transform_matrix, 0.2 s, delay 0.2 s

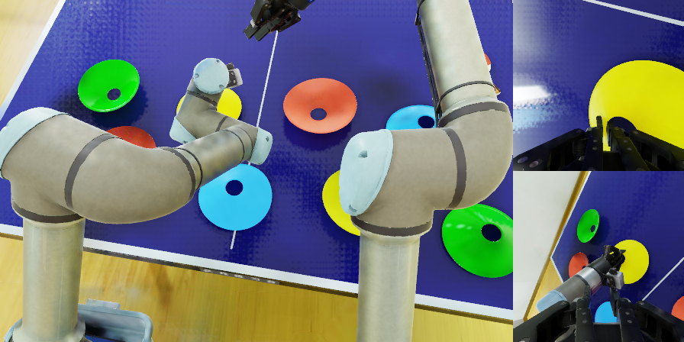R 728 55 306, -17 69 -71, 39 -61 -69, 30. L 763 207 49, 51 19 -84, -79 -28 -55, 8. Camera -3 24 1023, 47 3 -88, 1 -100 -3
right matrix: 0.904 0.393 -0.166 0.728 0.392 -0.610 0.689 0.055 0.170 -0.688 -0.706 0.306; gripper: 0.030
left matrix: 0.340 -0.787 0.514 0.763 -0.940 -0.281 0.192 0.207 -0.006 -0.549 -0.836 0.049; gripper: 0.008

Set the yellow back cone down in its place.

left matrix: 0.416 -0.690 0.593 0.760 -0.894 -0.428 0.129 0.201 0.165 -0.584 -0.795 0.077; gripper: 0.000
